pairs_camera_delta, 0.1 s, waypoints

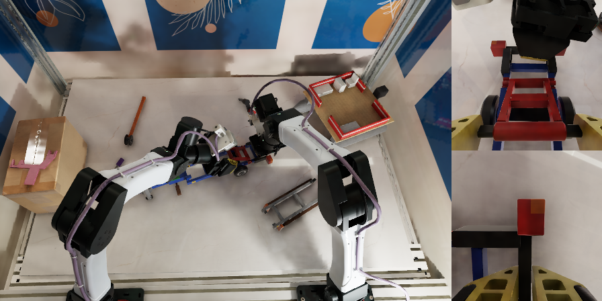R 118 -5 986, -10 26 96, 93 -33 18, 8. L 12 9 926, 76 -1 65, 38 81 -44, 67. Camera 905, 0 -48 -88

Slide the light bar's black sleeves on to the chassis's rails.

R: position x=-1 y=-1 z=+1 rotation rx=+0.0 ry=-0.1 rz=-0.2 grip=-8 | L: position x=+4 y=-6 z=-5 rotation rx=+1.4 ry=+1.1 rz=-0.1 grip=-41
